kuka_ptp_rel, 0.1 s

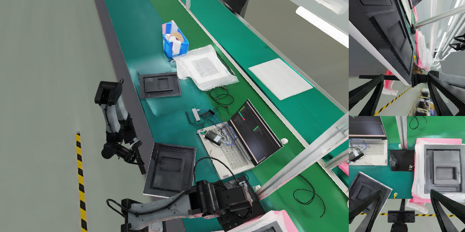R joints -13 78 99 -84 -7 -12, 277 -352 314, 47 2 -88, 2 -100 -1, 98. L joints -117 90 15 30 -65 -116, 26 22 64, 67 -67 -30, 1 -40 91, 87. Camera 48 -444 1075, 20 56 -81, 94 -34 -1

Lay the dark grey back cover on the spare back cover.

L: PTP_REL {A1 0.85, A2 -4.92, A3 1.56, A4 -8.07, A5 2.67, A6 2.51}
L: GRIP(87.9)
